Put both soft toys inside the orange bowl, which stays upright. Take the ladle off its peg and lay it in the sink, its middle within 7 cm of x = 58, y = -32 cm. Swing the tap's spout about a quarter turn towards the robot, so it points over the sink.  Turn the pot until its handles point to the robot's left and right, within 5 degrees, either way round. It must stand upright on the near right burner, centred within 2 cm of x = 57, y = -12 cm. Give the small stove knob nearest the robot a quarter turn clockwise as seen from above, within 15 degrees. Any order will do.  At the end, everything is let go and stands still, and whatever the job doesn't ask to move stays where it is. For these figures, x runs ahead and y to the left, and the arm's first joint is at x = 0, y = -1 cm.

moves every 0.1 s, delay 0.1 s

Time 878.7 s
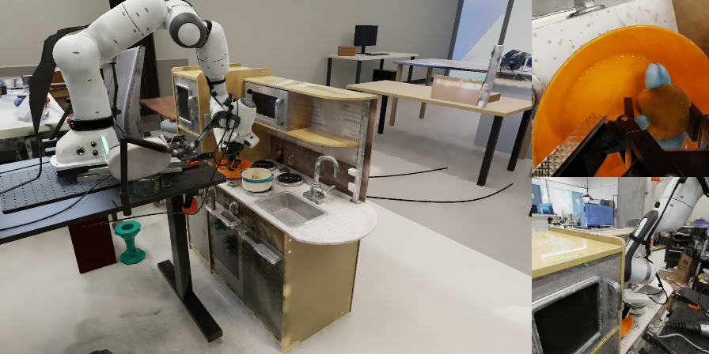C523 R455652633472591530472463588045e428499566

R500502498
R500502498
R500502498500500501522
R500502498500500501522
R505487493500500501522
R509470488500500501515
R516453477502498498500
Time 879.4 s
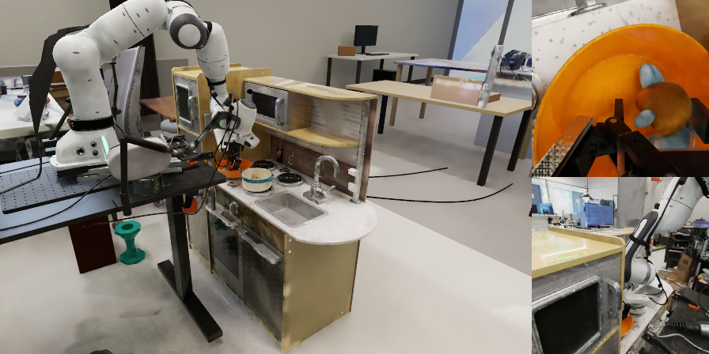C523 R456653633472591530472463589063e428498565

R521439466503497497500
R519443455505494494491
R513451449506493493491
R507463447506492492493
R506472449504489490500
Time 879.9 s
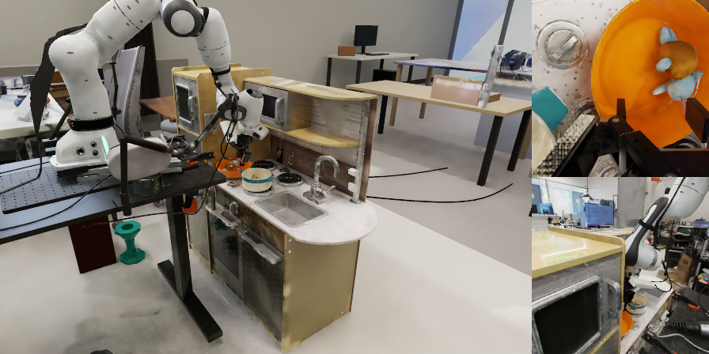C523 R468640622479592533467461586057e428490556

R508477453502486489500
R507480461500486490500
R510481464497483490495
R512482465494481490495
R507484472495485492500
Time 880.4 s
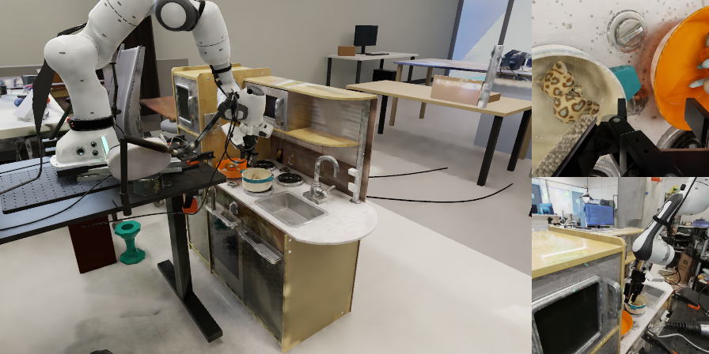C523 R475637607485594532449465579053e427486546

R507485473493485493500
R507487475491484494500
R506488477491485495500
R506488480491486496500
R505488483492487497500
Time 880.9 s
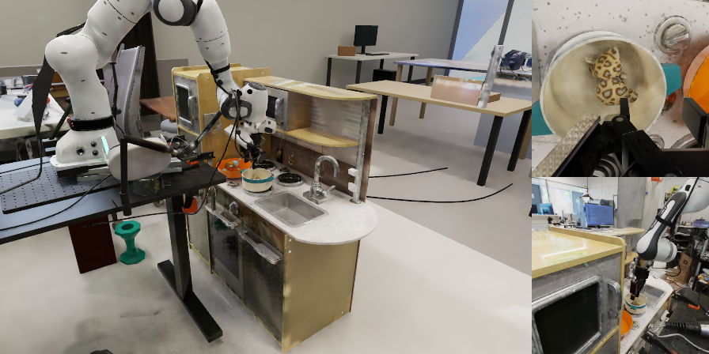C523 R480636598489597522434477571051e426483547

R504488484492488498500
R503489485493489499500
R501489486494491499500
R501489487494492499500
R501489486494492499500
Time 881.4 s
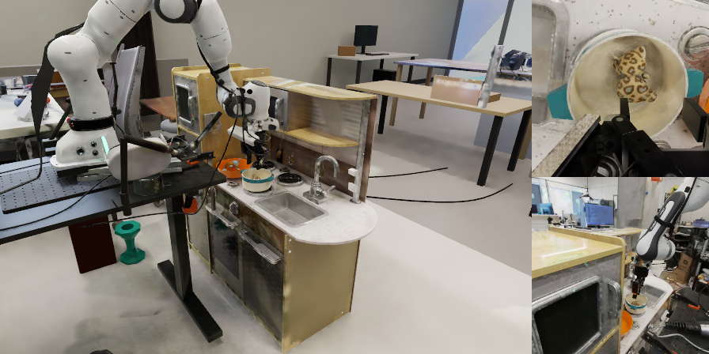C523 R484636595492599514425485564051e425483551

R501489487494492500500
R499488489495494500500
R497488492497496501500
R495488493498497501500
R494489494498497502500
